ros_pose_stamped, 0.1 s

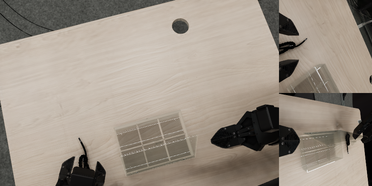R 225 -145 111, 6 71 -71, 99 -13 -4, 0. L 252 176 82, 65 -18 -74, -44 -88 -17, 55. Camera 156 66 956, 26 -7 -96, -27 -96 0
right_pose: {position: {x: 0.2252, y: -0.1447, z: 0.1112}, orientation: {x: -0.697, y: -0.605, z: -0.276, w: 0.267}}
right_gripper: {position: 0.0000}
left_pose: {position: {x: 0.2521, y: 0.1759, z: 0.0824}, orientation: {x: 0.901, y: -0.241, z: 0.362, w: 0.005}}
left_gripper: {position: 0.0554}

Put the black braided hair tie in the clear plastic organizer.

right_pose: {position: {x: 0.2252, y: -0.1447, z: 0.1112}, orientation: {x: -0.698, y: -0.605, z: -0.277, w: 0.266}}
left_pose: {position: {x: 0.2525, y: 0.1831, z: 0.0795}, orientation: {x: 0.929, y: -0.172, z: 0.329, w: 0.006}}
left_gripper: {position: 0.0563}
